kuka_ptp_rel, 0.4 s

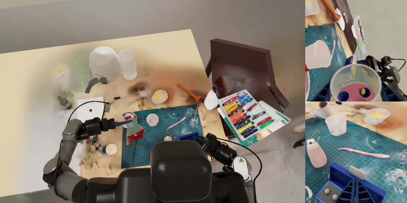R joints 28 -28 -10 -120 89 -52 16, 285 -195 79, 61 65 -45, 73 -69 0, 2. L joints -25 55 -38 -65 -22 -73 -43, 366 156 142, 20 -98 -9, -28 -15 95, 59. Camera 19 37 1217, 39 -1 -92, -3 -100 -1

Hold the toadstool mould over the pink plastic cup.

R: GRIP(1.5)
L: PTP_REL {A1 -2.67, A2 -1.15, A3 -4.42, A4 5.94, A5 7.18, A6 -2.15, A7 -23.23}
L: GRIP(17.4)
